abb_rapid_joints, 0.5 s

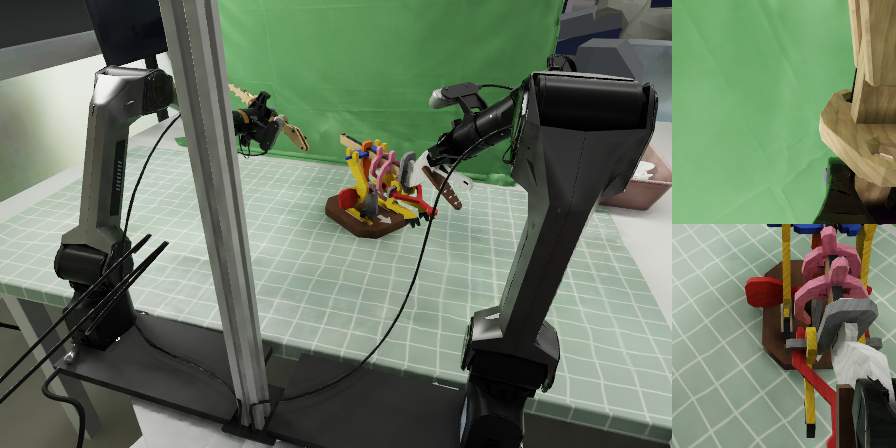R joints -2 84 -62 52 53 -81, 358 -167 214, 45 60 -66, 81 -59 0, 8. L joints 1 120 -79 22 -27 93, 607 277 164, 96 -15 -23, -15 43 -89, 22. Camera -390 -207 531, 81 25 -54, 29 -96 0
T_ROB_R: MoveAbsJ [-1.9,84.2,-62.3,52.1,52.9,-81.2], vmax, fine, tool0;
T_ROB_R: g_MoveTo 8.0;
T_ROB_L: MoveAbsJ [1.5,119.6,-79.0,21.9,-26.7,93.1], vmax, fine, tool0;
T_ROB_L: g_MoveTo 22.3;

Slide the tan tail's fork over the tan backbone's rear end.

T_ROB_R: g_MoveTo 4.6;
T_ROB_L: MoveAbsJ [-0.6,121.9,-81.8,31.3,-40.7,89.1], vmax, fine, tool0;
T_ROB_L: g_MoveTo 0.0;
